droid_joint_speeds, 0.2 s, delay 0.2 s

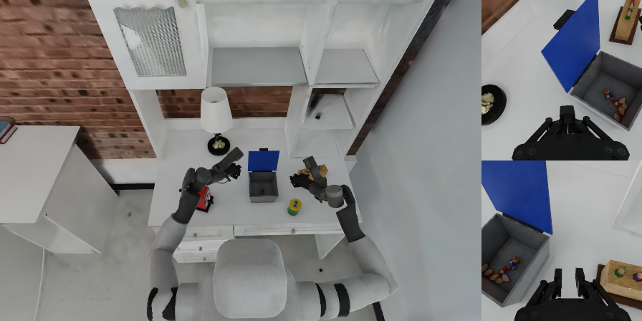R joints 23 55 -19 -103 56 48 10, 541 -246 133, 71 41 -57, 48 -87 -3, 18. L joints -43 18 28 -101 2 65 -46, 552 9 205, 58 -57 -58, -78 -60 -20, 0. Camera -96 25 1195, 57 -2 -82, -2 -100 1

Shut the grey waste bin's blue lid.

[0.01, 0.03, 0.09, 0.10, 0.05, 0.08, -0.08, 0.75, -0.42, -0.11, 0.17, 0.38, 0.01, 0.03, -0.10, 1.00]
